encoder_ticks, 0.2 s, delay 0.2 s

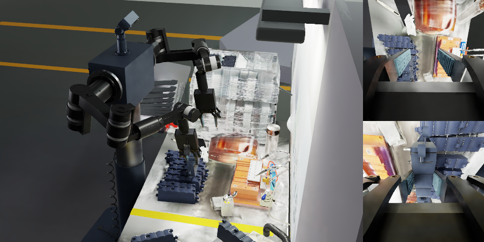R joints -12 65 -92 81 69 147, 409 -42 177, 9 28 -96, -98 -17 -14, 34. L joints -12 92 -63 90 -106 15, 444 113 308, 9 24 -97, 98 17 14, 57. Torso joints 332. Base. Head 8 45. Camera 987 -1757 1425, -30 82 -49, 94 35 0
1917,2787,998,2968,2830,3715,34,1907,3094,1326,3070,847,2222,57,332,0,0,2048,2138,2558

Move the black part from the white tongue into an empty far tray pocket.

1917,2787,998,2968,2830,3715,29,2032,3231,1354,3153,935,2109,56,332,0,0,2048,2137,2558
